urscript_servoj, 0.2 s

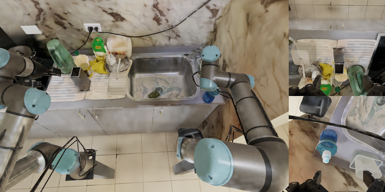R joints 77 -106 122 -129 -112 44, 443 -454 505, 26 -45 -85, 88 48 2, 88. L joints 72 -126 111 -103 -82 -16, 378 443 650, 48 0 -88, 0 100 0, 88. Camera -122 -4 1257, 50 -2 -86, -5 -100 -1
servoj([1.3448, -1.8463, 2.1296, -2.2471, -1.9617, 0.7718]) # right
rq_move(0) # right
servoj([1.2627, -2.1934, 1.9396, -1.7972, -1.4312, -0.2763]) # left
rq_move(0) # left

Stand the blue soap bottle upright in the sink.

servoj([1.3437, -1.8203, 2.1075, -2.2055, -1.9677, 0.8470]) # right
